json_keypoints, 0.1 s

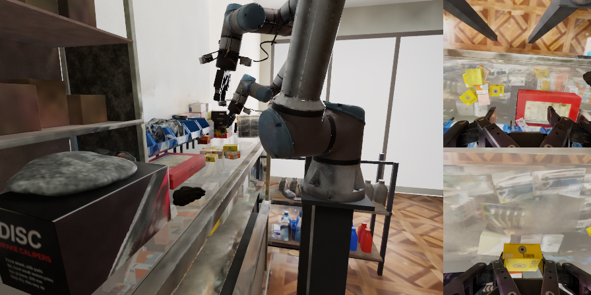R 482 -349 84, 44 6 -90, 1 100 8, 55. L 378 97 251, 21 2 -98, -7 100 1, 88. Camera 105 1018 264, 27 -94 -19, -96 -27 0
{"right": {"points": [429.9, -356.2, 191.9, 481.7, -385.9, 81.3, 482.6, -311.1, 87.0]}, "left": {"points": [353.4, 95.0, 368.4, 374.6, 151.1, 251.4, 381.8, 43.7, 250.7]}}

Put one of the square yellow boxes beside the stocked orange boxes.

{"right": {"points": [417.4, -405.3, 155.3, 498.2, -421.4, 66.2, 498.0, -386.2, 66.6]}, "left": {"points": [363.8, 2.2, 308.1, 372.1, 58.4, 189.5, 381.9, -48.7, 188.2]}}
